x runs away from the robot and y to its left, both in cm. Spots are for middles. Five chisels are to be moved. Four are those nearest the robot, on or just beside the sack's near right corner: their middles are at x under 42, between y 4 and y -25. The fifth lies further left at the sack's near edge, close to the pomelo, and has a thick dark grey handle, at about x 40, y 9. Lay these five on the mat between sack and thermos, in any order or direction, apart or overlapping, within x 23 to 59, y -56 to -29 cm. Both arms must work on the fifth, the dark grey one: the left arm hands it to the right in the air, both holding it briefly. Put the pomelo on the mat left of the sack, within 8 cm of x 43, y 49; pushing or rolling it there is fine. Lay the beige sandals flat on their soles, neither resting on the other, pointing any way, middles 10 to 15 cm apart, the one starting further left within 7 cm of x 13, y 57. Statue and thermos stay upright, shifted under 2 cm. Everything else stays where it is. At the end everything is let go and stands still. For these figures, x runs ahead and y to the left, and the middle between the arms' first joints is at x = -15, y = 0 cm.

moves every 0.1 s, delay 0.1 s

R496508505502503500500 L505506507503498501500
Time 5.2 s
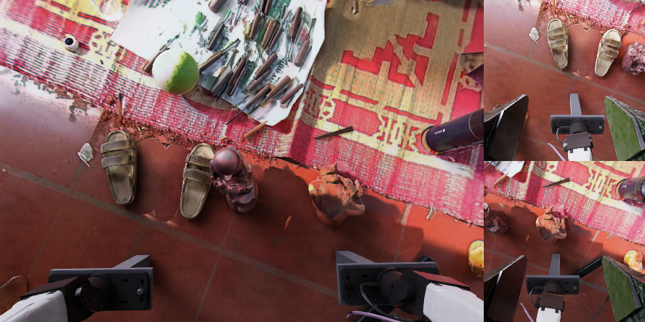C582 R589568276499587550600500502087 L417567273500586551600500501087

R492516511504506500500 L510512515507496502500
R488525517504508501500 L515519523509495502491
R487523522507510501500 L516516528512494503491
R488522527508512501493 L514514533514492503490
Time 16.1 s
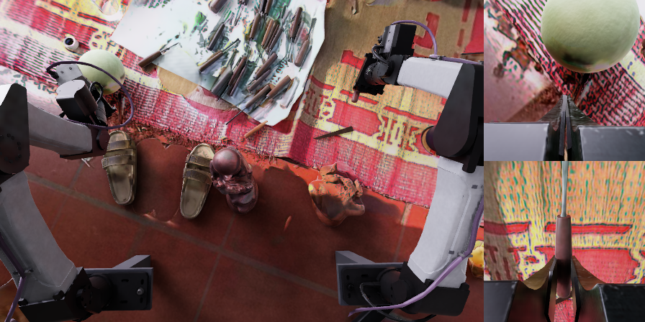C582 R594691336511591540595502469014 L397679323458553573587501549000

R546501501498481499490 L492452496498502499500
R542508498497480499490 L511463502498502499500
R535515494496479499490 L526472510498501499500
R524521492495480500490 L532497505495500499500
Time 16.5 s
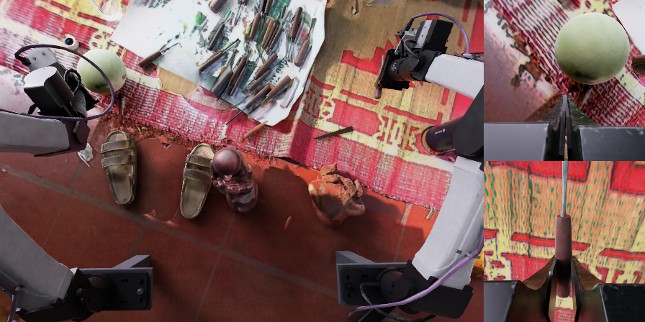C582 R610689338508590544599500483014 L395665323458552574587500549000

R515523492495482500490 L535515501493500499500
R509523493495487501490 L525511503495498499500
R506522494494491502490 L516508505497496500500
R504522495494494503490 L513507505498496500500
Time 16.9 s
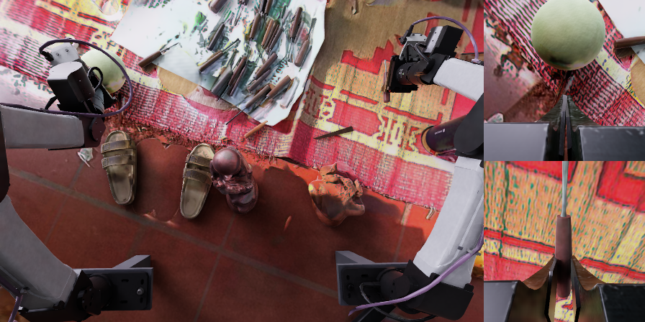C582 R617695337503591542600498496014 L406667324461557573589501546000

R504522494494496503490 L514507505498497500500
R502522491494497504490 L514507504498497500500
R500522490494498504490 L513506505498497500500
R499522490495498504490 L513506505498497500500
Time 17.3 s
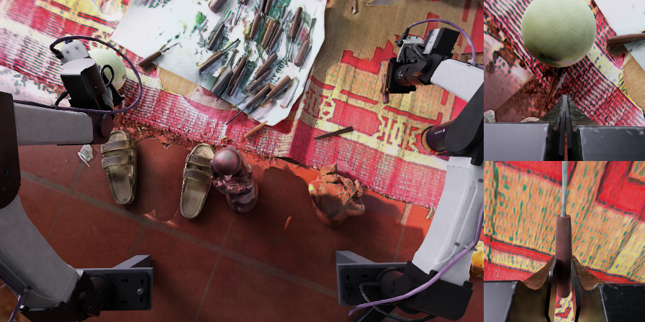C582 R618699338502592540600499499014 L410667325461558572588502547000

R499521491495499503490 L512507505498497501500
R499521492495499503490 L512507504498498501500
R499520493495499503490 L511507503498498501500
R499516493496499503490 L508506503
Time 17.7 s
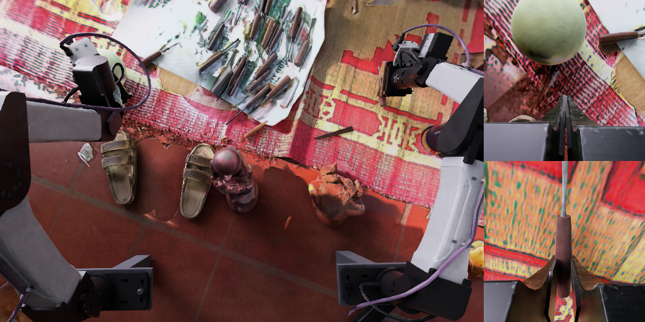C582 R618704338500593538600500500014 L415667326461558571588502547000

R498512491496499503490 L504505503
R498508491496499503490 L501505502
R499502498499499502490 L500501503500498500500
R499497503501499501490 L500496505502499499500
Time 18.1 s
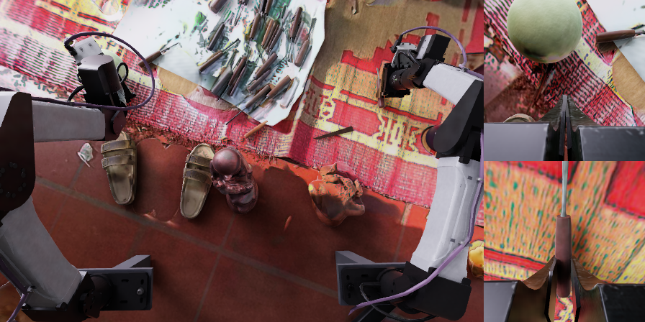C582 R618706337500593537600500500014 L417668327461558571588502547000

R499497503 L500496505
R499497503 L500496504
R499498503 L500496504
R499497503 L500496504
R499497503 L500496504
R500498503 L501496504
R499498503 L500496504
R499497503 L500496504
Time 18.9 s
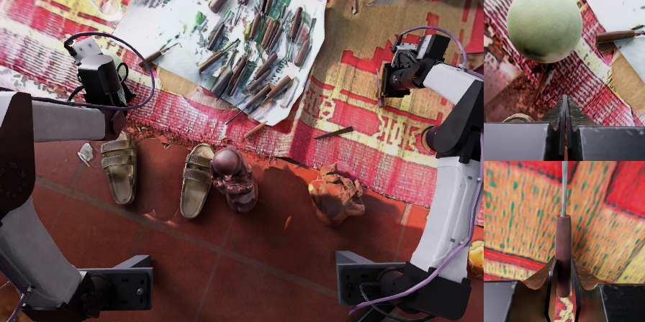C582 R618706337500593537600500500014 L417668327461558571588501548000

R500497503 L500496504
R499498503 L500496504
R499497503 L500496504
R500497503 L500496504
R499498503 L500496504
R499497503501499501517 L513504505498507501514
R499497503501499501517 L526513506494513502507
R499497503501499501515 L539517508491520503507
R499498503 L548523506489524504500
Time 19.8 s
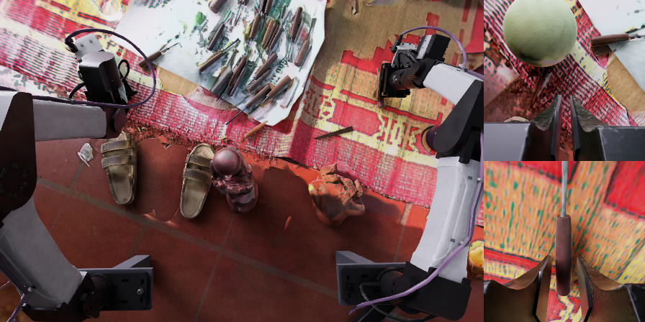C582 R618706337500593537600500500029 L420666330463557573589501545008

R502483506503502501500 L546527500487524504505
R504468509505505502500 L540528497487522504500
R506459511506506502500 L532525496489519504500
R509444514508510501500 L534525498489520504505
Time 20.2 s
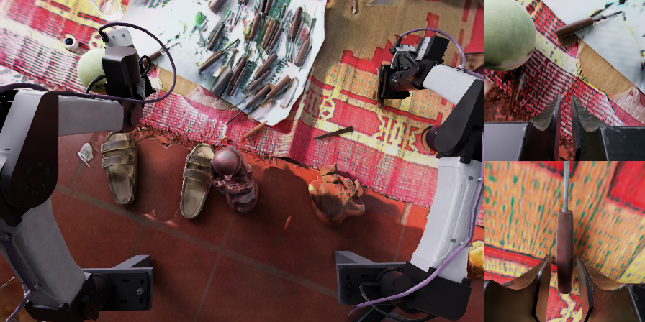C582 R617706336500593536600501499030 L433669333477561576597505525011

R512434517510513500500 L539525499489523504505
R501434515510514501500 L544526500488525504507
R491439516511514501500 L545526499488525504500
R489455513509512501500 L533525495489520504500
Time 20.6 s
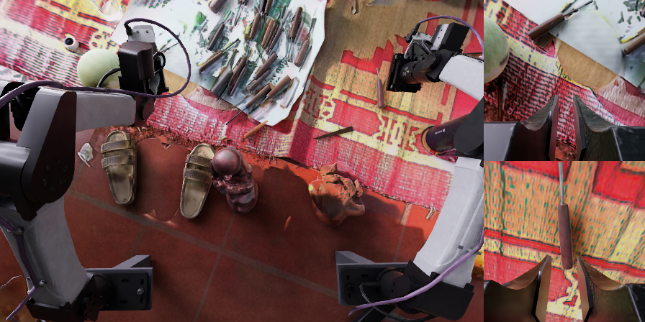C582 R618692337502591541599503490030 L444671337489564576599508507018

R480466512508513502500 L533526493489520504505
R469472513508514502500 L535528493488522504500
R460476512508514503500 L541528496488524504507
R457476516510515502500 L546528496487526504500
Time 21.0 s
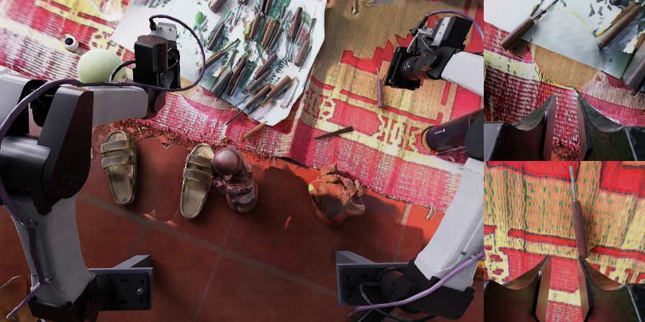C582 R611686337503590543598506480030 L453673339500568574599510490024

R459475519511515502505 L546528495487526504506
R461476520512516502505 L545528494487526505500
R462477520512517502505 L540530491487525505506
R462477519512517502500 L537531489487525505505
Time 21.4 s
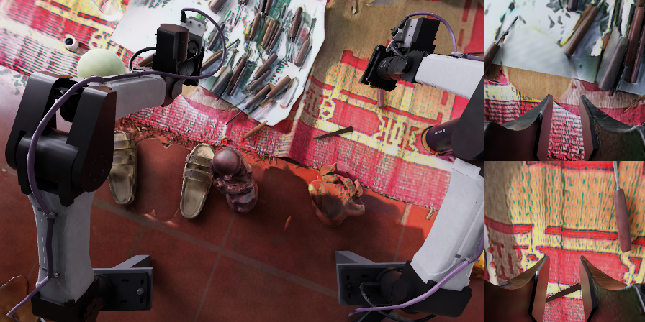C582 R595685338505588546595510471034 L467675344514571569594512469031

R462477519511517502500 L530532487488523504506
R461476518512517502500 L524533486488521504500
R461476518512517502500 L518534485489517504500
R461476517512518503500 L515534486489515503500
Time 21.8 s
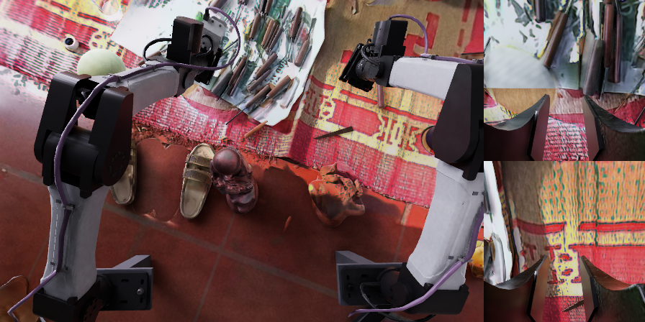C582 R581685340509586550591513461036 L476678346523575562587512452037

R464485514510517502505 L514535485489511503500
R467495510508517502505 L513535484489509503500
R467499506505517501500 L510535483489507503500
R466502502503517501500 L508536482489506503500
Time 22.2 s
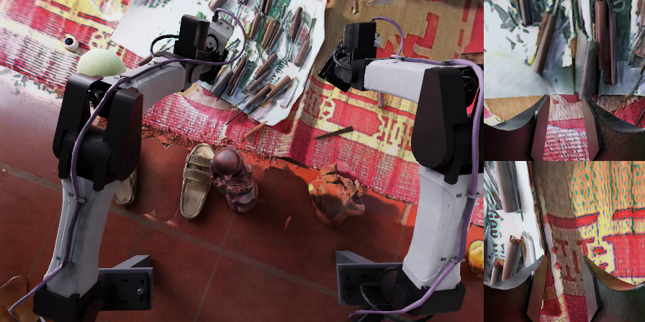C582 R569684341512584553586517453040 L479681347526578557584511447037

R463502503504517501500 L506536482490505503500
R461504502504517501500 L505536482490505503500
R462506500503518501500 L504536482490505502500
R464507499503518501500 L504535483491505502500
